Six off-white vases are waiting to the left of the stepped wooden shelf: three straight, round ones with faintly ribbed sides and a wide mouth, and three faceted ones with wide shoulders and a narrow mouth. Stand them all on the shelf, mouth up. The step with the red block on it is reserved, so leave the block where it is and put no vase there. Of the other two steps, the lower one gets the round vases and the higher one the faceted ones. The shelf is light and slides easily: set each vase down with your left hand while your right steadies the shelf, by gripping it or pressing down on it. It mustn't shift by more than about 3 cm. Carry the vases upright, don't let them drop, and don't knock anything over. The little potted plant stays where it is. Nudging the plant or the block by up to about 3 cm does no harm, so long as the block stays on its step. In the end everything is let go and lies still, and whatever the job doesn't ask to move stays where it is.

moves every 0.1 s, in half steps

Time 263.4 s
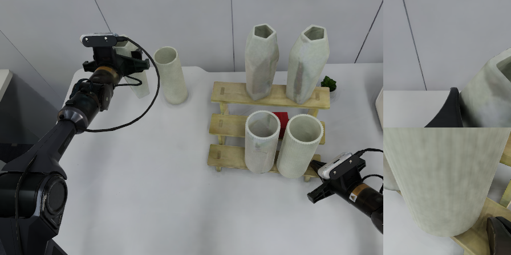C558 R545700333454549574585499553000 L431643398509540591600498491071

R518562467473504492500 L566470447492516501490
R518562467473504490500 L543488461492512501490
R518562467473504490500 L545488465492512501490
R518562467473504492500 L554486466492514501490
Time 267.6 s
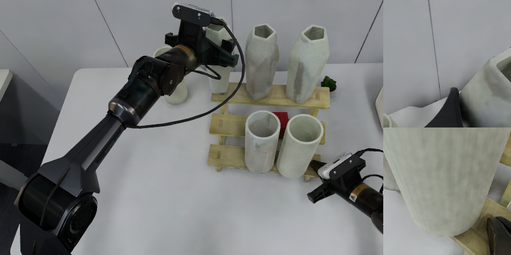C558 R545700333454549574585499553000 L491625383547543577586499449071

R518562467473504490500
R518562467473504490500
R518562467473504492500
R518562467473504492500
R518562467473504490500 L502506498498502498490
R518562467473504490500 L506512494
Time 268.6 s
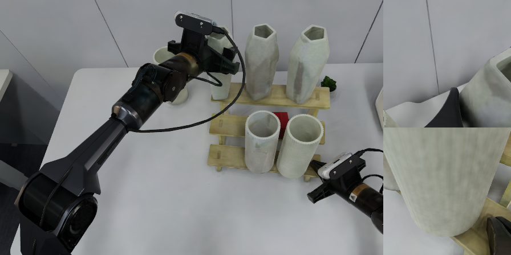C558 R545700333454549574585499553000 L492630382547544576586498448071

R518562467473504492500 L502512500
R518562467473504492500 L502514498
R520562466473504490500 L500516498496500500525
R518562467473504490500 L500514496496500500525
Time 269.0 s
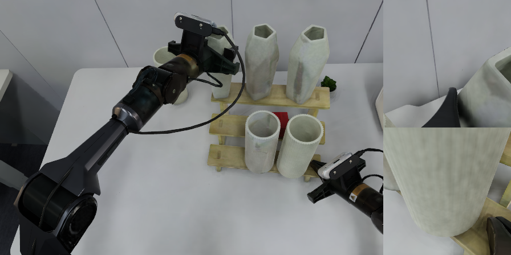C558 R545700333454549574585499553000 L492630382547542577586498448082

R518562467473504492500 L500516496496500500520
R518562467473504492500 L500514496
R518562467473504490500 L500514496
R518562467473504490500 L500512496
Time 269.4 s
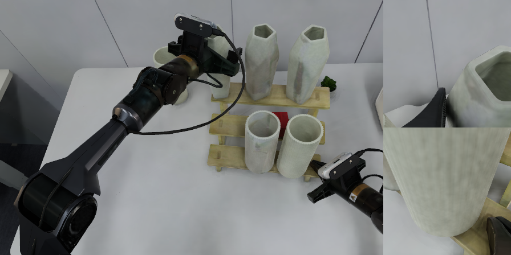C558 R545700333454549574585499553000 L492631382547542577586498448094

R518562467473504492500 L500512496
R518562467473504492500 L495506488494500502500
R518562467473504490500 L491500481494500502500
R518562467473504490500 L480494467492500505500
R518562467473504492500 L469492458490500507500
R518562467473504492500 L448506452491498509500
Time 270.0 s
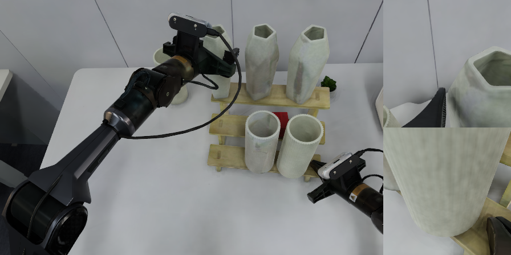C558 R545700333454549574585499553000 L489627378548542577586497449094

R518562467473504490500 L430520451492494507500
R520562466473504490500 L441526466492494507500
R518562467473504492500 L436536481494490504500
R518562467473504492500 L431542485496488502500
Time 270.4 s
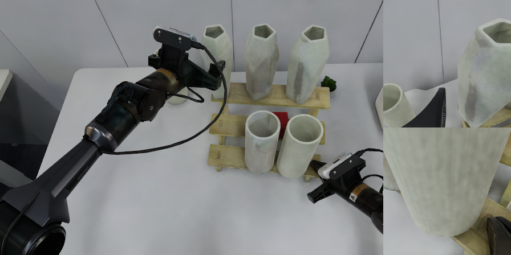C558 R545700333454549574585499553000 L482629372545545577587498451094

R518562467473504490500 L431544487498488502500
R518562467473504490500 L430550505498486502506
R518562467473504492500 L431554519498484502506
R518562467473504492500 L426558530498482502500
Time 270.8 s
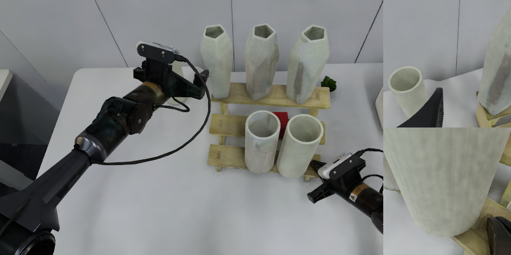C558 R545700333454549574585499553000 L471635371539545580590498457099

R518562467473504490500 L447546522496488500500
R518562467473504490500 L454550532496488500500
R518562467473504492500 L455560543496488502500
R518562467473504492500 L450570554496486502500
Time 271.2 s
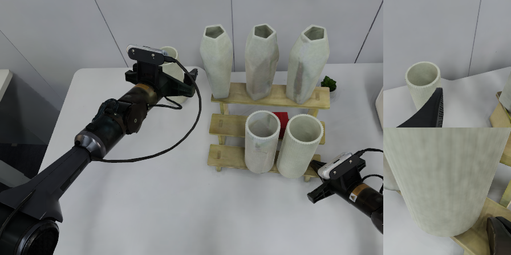C558 R545700333454549574585499553000 L463641378533543584593498465099

R520562466473504490500 L459558539494490502500
R518562467473504490500 L459556541494490500500
R518562467473504492500 L457556547494490500500
R518562467473504492500 L456558555496490500500
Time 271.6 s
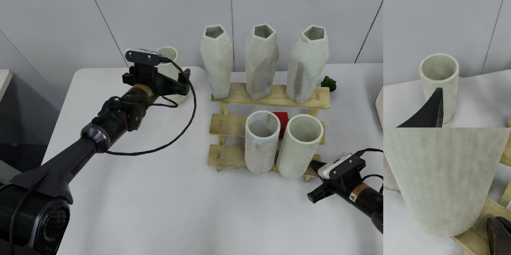C558 R545700333454549574585499553000 L457649384527544585595498470099

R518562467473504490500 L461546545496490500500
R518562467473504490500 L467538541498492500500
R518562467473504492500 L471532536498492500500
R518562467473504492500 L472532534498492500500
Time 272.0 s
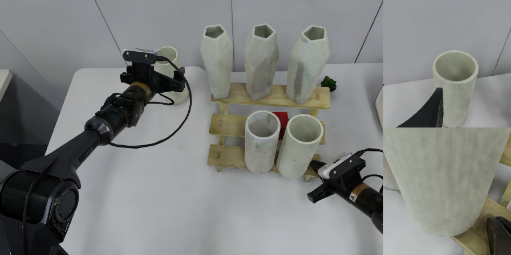C558 R545700333454549574585499553000 L453654391524544586596498474099

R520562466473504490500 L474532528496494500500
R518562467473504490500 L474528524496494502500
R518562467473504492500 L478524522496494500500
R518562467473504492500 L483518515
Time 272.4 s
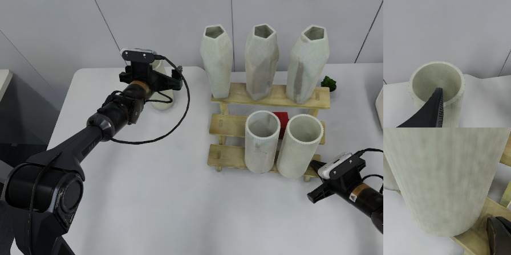C558 R545700333454549574585499553000 L451657394523545587597498476099

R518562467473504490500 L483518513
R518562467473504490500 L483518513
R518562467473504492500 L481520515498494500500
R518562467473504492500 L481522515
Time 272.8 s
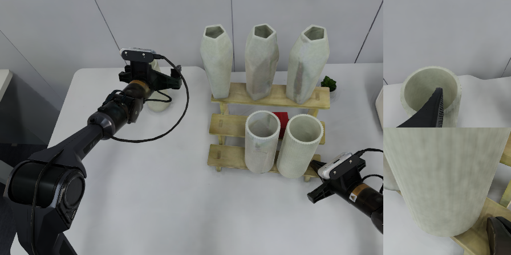C558 R545700333454549574585499553000 L450658396522544587597498476099

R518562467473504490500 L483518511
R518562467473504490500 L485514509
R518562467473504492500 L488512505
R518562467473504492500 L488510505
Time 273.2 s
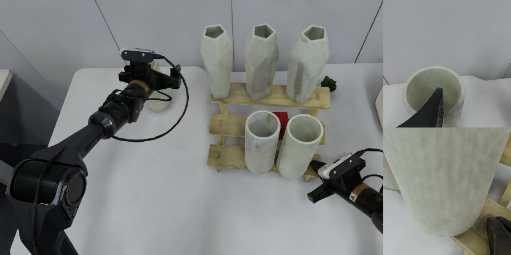C558 R545700333454549574585499553000 L449659396521544587597498477099

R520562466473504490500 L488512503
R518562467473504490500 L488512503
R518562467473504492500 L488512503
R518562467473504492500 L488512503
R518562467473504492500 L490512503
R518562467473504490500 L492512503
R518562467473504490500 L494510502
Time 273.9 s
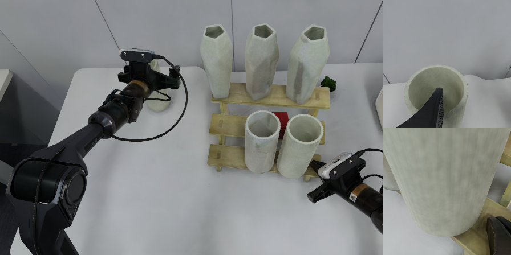C558 R545700333454549574585499553000 L448659397521544587597498478099

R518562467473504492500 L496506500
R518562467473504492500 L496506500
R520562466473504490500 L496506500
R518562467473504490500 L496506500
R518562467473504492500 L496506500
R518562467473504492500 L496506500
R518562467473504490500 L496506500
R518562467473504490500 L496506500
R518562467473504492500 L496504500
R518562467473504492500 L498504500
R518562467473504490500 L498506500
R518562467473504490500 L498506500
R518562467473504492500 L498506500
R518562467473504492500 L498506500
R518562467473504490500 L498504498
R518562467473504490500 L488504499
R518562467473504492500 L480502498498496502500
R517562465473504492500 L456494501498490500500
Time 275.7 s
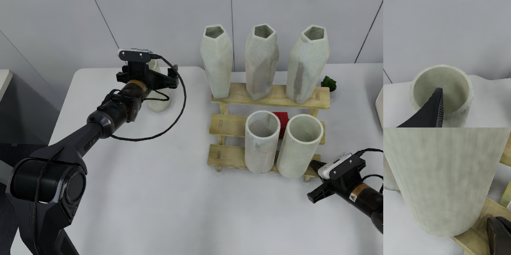C558 R545700333454549574585499553000 L446660397520544587598498479099

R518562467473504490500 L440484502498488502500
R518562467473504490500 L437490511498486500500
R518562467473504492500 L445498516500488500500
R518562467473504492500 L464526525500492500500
